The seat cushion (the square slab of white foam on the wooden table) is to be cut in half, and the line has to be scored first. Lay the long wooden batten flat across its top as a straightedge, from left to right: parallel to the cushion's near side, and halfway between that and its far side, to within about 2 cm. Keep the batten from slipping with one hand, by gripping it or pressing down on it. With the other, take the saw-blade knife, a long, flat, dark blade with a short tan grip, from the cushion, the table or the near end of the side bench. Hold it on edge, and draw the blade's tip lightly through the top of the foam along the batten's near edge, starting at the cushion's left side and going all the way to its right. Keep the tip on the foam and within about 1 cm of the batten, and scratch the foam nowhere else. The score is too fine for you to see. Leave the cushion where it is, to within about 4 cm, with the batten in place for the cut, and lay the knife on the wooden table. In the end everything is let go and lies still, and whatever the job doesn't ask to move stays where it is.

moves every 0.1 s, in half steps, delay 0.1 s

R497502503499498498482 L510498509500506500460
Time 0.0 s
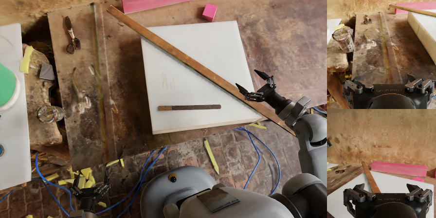C574 R590700342441527576580502560102e659706203 L444737251493560579600499510102e493685113

R494506507497498495483 L520498518499514502460
R488510513492496491488e553464540 L538496536498524501460e420484502
R482516518489494488500e568450559 L549494547498530501478e393480511
R487516511493494490500 L533498528498522501489
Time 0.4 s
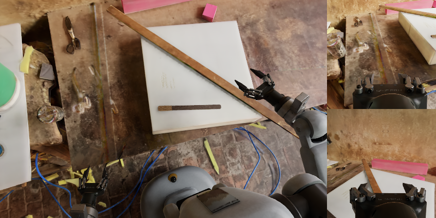C574 R589701344441532574579501562085e664702208 L450736257502561579600501497057e484684114

R484516512493494490500 L532498528498522501500
R480520519487494486500e554448574 L546496542498530501500
R484510518493494490500e555438562 L534496533499522502500e416478524
R485518515491492487500 L535498531498522501500e413468529
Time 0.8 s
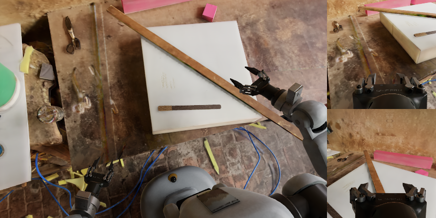C574 R586704347441541570577500564085e673695218 L457735263514562577598502480050e469682118

R482526518485494485500 L547500539495530503500
R484510518491496489500e539430567 L532496532498522501500
R484512518491494487500e533422572 L533498530498520501500e422472548
R482524520488492484500 L545498540498528501500e394456571
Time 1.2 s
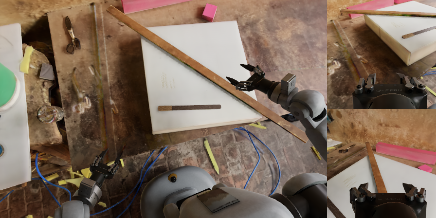C574 R582707350442551564574499568085e681682234 L465734271527564572593503462050e449677127

R489516518491494487500 L532496532498524501500
R489514518491494487500e517404571 L528500531497522503500
R481520522488492484500e512358595 L544496542497530503500
R491518518492494485500 L530494534499522502500e428440577
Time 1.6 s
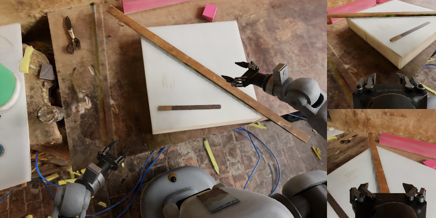C574 R578710353444561556570498571085e685664249 L475733278540565564583503445050e432667142

R494518519492496485500 L524500532497520503500e429406594
R484522520487494486500 L543502537495528503500
R494514521494494486500 L524498532499522504500
R495522517492494483500 L518508526496522507500
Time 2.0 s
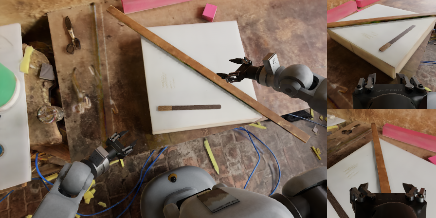C574 R574713357448570549567498574085e681635266 L483730286551565556572503431050e416643167

R484524518486492483500 L539504536494528505500
R486512521491494487500 L527498535499522504500
R489518522493496490500 L528500533498522501500
R484528520489494487500e427436558 L540498541495530503500
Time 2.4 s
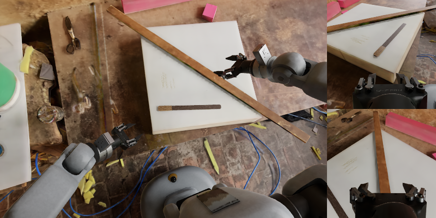C574 R572717360453578541563497577085e670619278 L490730292558568545559503419050e415624193

R488518519493496490500e435442546 L528492539499522504500
R493526519495496490500 L526502539499518502500
R489542518493496490500 L542506541498526501500
R487530515496496493500 L533502539499520502500
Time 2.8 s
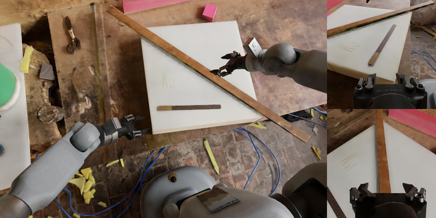C574 R569722363457583535561498580085e658611287 L498730299564570532543502410050e419619212

R487528515495496494500 L529512537499516502500
R485538516493498494500e443488540 L541524539499520502500
R487536515495498494500e444488534 L539518538499516502500
R492538514496496493500 L537520538499514502500
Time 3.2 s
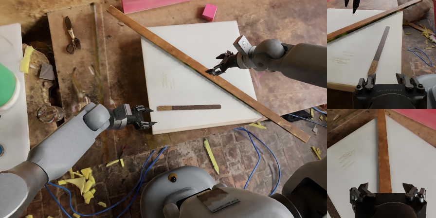C574 R566729366460586531559499581085e649609295 L506733306567571522529502404050e425619230

R491544516496498493500 L544524542499520502500
R487536515495498494500 L541520539499518502500
R488528511497498495500 L531518538499512502500e529528550
R490522512497498495500 L527516531500512500500e525528543
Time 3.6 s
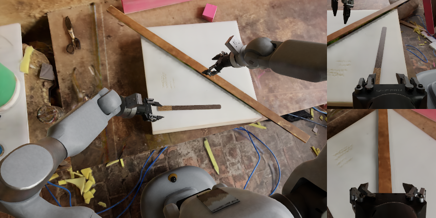C574 R564736369463589527557499582085e640610301 L515737313568572513517501401050e433623243

R492518506 L525516528500510500500
R494514507e471496513 L518512524499508502500
R494512505498498499500e470494510 L515508519499506502500
R499510504 L511504513
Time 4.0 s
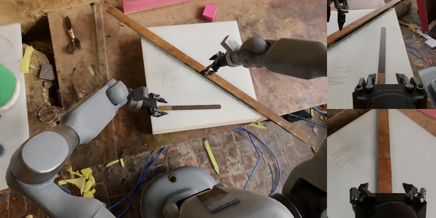C574 R562739370464590526557499582085e636611303 L520740317569572507510501401050e437626250

R500508506 L510504509500504500500
R499508502499500498500 L510504507
R498506501 L510504509500504500500
R498504501 L508504509
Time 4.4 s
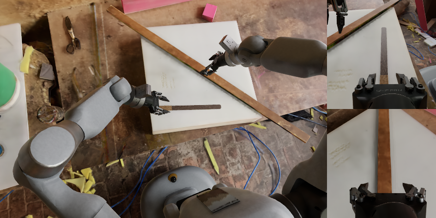C574 R562741371465590525556499583085e633611305 L522741319568573506508501400050e440628253

R498506501 L510504509500504500500
R497506503e482496505 L510504509
R495504503e480494505 L507502506
hold
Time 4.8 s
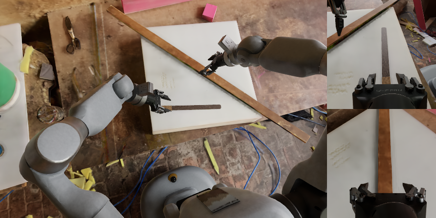C574 R561742371465590524556499583085e631611305 L523742321568573504505501400050e442629256

hold
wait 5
R502504499 L502504501
R502508499 L502508501499502498500
R502512499 L500510500
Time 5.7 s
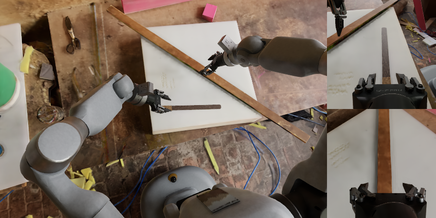C574 R561742371465590525556499583085e630611306 L524742321569572503505500400050e442630256

R503514497499500498500 L498510501
R503514497 L500510500
R503516497 L501512498
R502512499 L500508500
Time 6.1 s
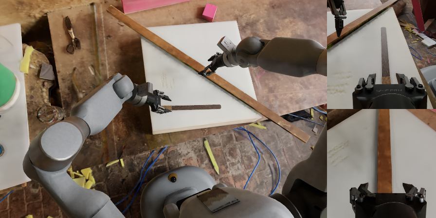C574 R562744371466591524556499583085e629611306 L524744321570572503504500400050e443631257

R502510499 L498508501
R500512500 L498510501
R501516498 L498514499
R501510498 L498510499
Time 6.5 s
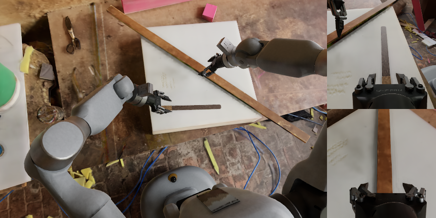C574 R562746371466591524556499583085e629612307 L524745321570572503504500400050e443632257

R501510498 L498510499
R498512499 L498512501
R499516498 L496514499
R498510499 L496510499
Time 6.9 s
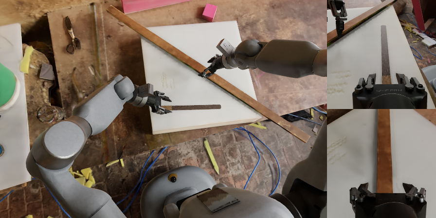C574 R562748371466591524556499583085e628614307 L525747321570572503504500400050e443633257

R498510499 L496510499
R498510499 L498512501
R499512498 L498512499
R498506499 L498512499
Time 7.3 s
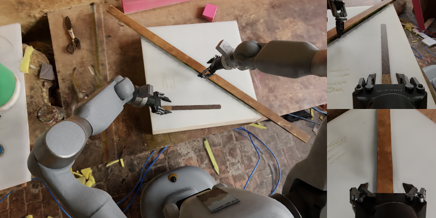C574 R562750371466591524556499583085e628615308 L524748321570572503504500400050e443634258

R498504499 L496514499
L496514499
L496514501
L498514501
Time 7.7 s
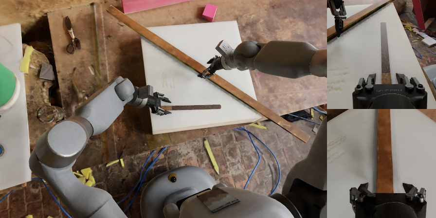C574 R562751371466591524556499583085e628615308 L525751321570572503504500400050e444636258

L496514499
L496516499
L500500500
L500500500500500500500
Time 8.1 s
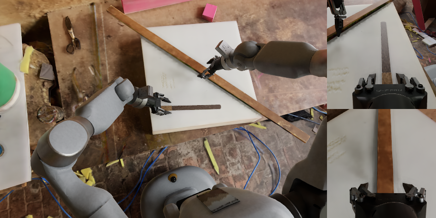C574 R562751371466591524556499583085e628615308 L525751321570571503504500400050e444637259

hold
L498504499
R500500500500500500460 L498504499500500500460
R500500500500500500460 L498504499500500500460
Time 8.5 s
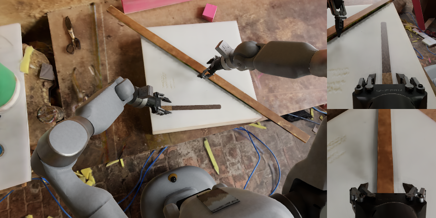C574 R562751371466591524556499583080e628615308 L525751321570571503504500400044e444636259

R500500500500500500460 L497504497499500502469
R500500500500500500469 L497506497499500502485
R500500500500500500481 L497504497499500502484
R500500500500500500481 L497504497499500502484
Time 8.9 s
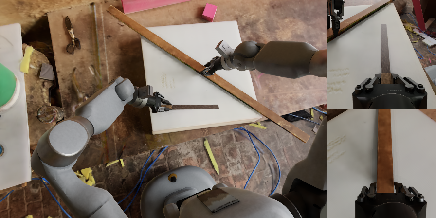C574 R562751371466591524556499583044e628615308 L525751321570571503504500400024e444636259

R500500500500500500481 L497504497
R500490500 L497488497
R500482500 L497472497
R500466500 L500446500
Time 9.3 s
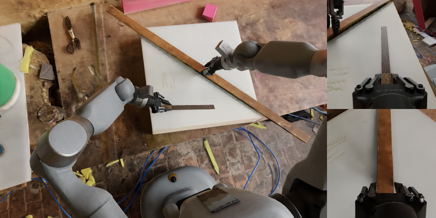C574 R562751370466591524556499583044e628615308 L524750321569572503504500400024e444635258

R498452506 L507424504
R497444510 L508414507
R498446508 L511414505
R498466506 L510446503
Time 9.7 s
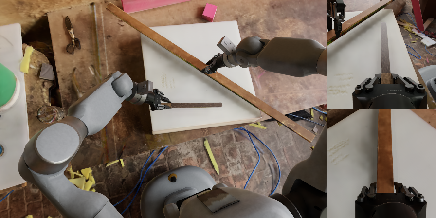C574 R562743370467591523555499583044e629611306 L523738320569573502504499400024e442628255

R496484505 L512476503
R499492502 L508492500
R499492504 L507490504
R498492506 L507490504
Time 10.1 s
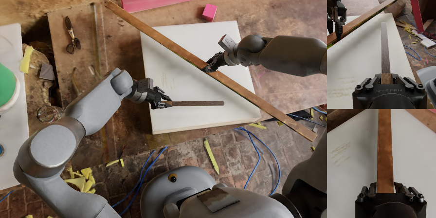C574 R562741370466591523555499583044e630609305 L524734320569573503504500400024e442625254

R498492506 L507490504
R498494506 L505492504
R499496504 L504494501
R499496502 L502496501
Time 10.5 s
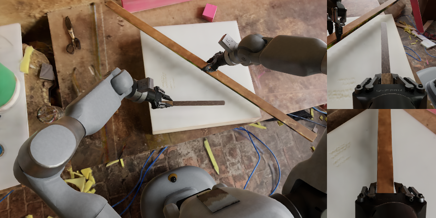C574 R562740371466591524556499583044e630609305 L524733321569572503504500400024e442625254

hold
hold
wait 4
R502500501500498500490 L493496502506500502490
R504500501500496500490 L486492504513502504490
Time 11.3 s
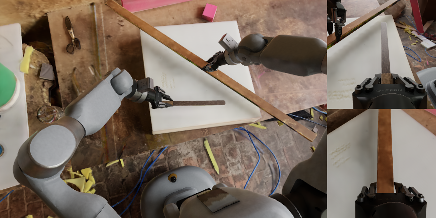C574 R562740371466591524556499583044e630609304 L524733321570572503504500400024e441625254

R512502503500492500490 L472488502523504509490
R517502505500488500490 L465484500530504513490
R523502507500484500490 L463480500533506514490
R527502506501482498490 L466480496533506514490
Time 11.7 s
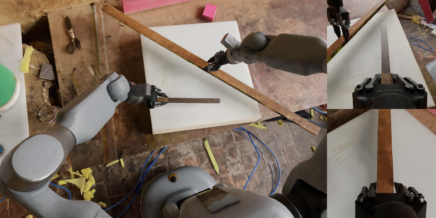C574 R563740371463591521549499587044e631609304 L518729323564575516501521402024e437618246

R529504506501482498490 L464482496532506513490
R529504506500482500490 L464482496532506513490
R529502506500482500490 L465482498534506512490
R531504507500482500490 L463482498534506512490e469496447
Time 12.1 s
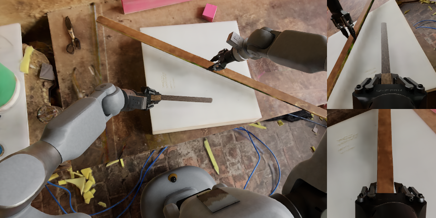C574 R568739371461591516535499594044e632610304 L510725324558574534493545411024e432613236

R529504506500482500490 L463482498532504513490
R531504507501482498490 L465482500532504513490
R529504506501480498490 L460478501533506514490
R527504508500480500490 L450478500533504514490
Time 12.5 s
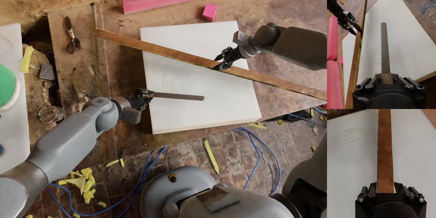C574 R573740372459591511523499597044e632611305 L503721325553570548486563424024e427611227

R525504507501484498490 L443476502528502510490
R525504507501486498490 L439476503524502509490
R519504506498488499490 L440474508523502509490e476520445
R517504505500488500490 L440474506521502508490e476522445
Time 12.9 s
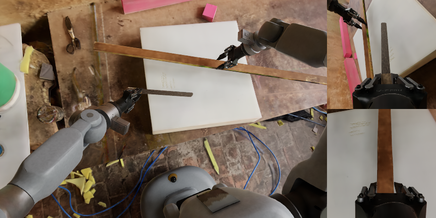C574 R578740373458590504509499600044e632613306 L490715327548561563477578442024e421613214

R519504506501488498490 L437472509523504509490
R518502503499488498490 L433472510523502509490
R519506506501488498490 L426474510523500509490
R515506506501486498490 L428472511524502509490
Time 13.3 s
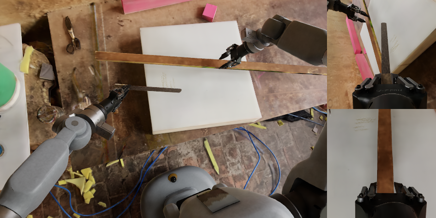C574 R580740374457590501501499600044e632614307 L479710328547554570471584455024e418617204

R516508503499488498490 L428472512523502509490
R515510506501490498490 L428472511523502509490
R513514506500490500490 L426472512524500509490
R512516503500490500490 L426474510523500509490
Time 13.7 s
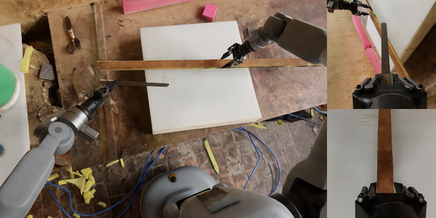C574 R584741375458591497491499600044e631617308 L464702330546542578464589473024e415621195

R510516503501492498490 L431476509520500510490
R506514502 L437478509518500509490e493524479
R504510501500496500490 L450484506515500506490e496522484
R502508501 L458488507512500503490
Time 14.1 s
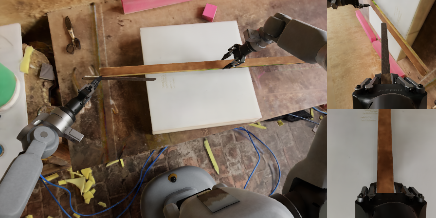C574 R585744375458591495486499599044e630620309 L452697332545533583458590487024e414626190

R502508501 L467490505510500503490
R502506501 L476494504505500504490
R502506501498498499490 L480498503503500503490
R502506501 L482496503506500502490
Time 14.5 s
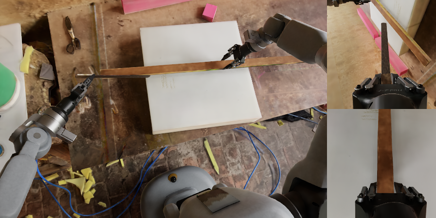C574 R586745375458590495485499599044e630621310 L447695333545529584456590492024e414627189

R500506500 L482498503506500502490
L483498501
R498504499 L483496501503500503490
R500504500 L485496502505500504490
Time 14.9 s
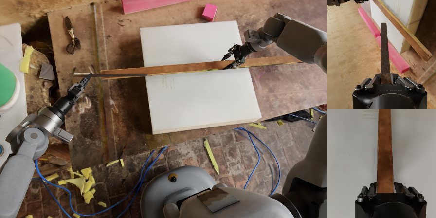C574 R586745375458591494485499599044e630622310 L445694333545527585456589495024e414628189

R500504500501498498490 L484496504
L489500503
Re504504499 L494500500
Re506506500
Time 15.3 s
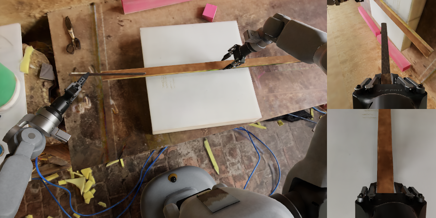C574 R586746375458591494484499599044e629622310 L443693333545526586454589497024e414628189

hold
hold
hold
hold
hold
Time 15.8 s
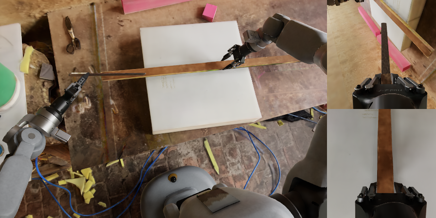C574 R586746375459591494484499599044e630622310 L443693333545526585454589497024e414628188

hold
hold
hold
R499504502
R501510502
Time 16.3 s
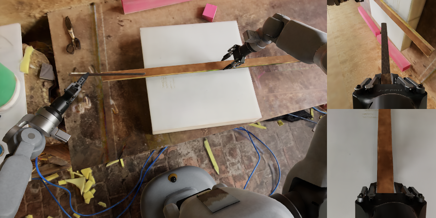C574 R586746375459591494484499599044e630623310 L442693333545526586454589497024e414628188

R502512501
R499510502
R497510503
R497510503
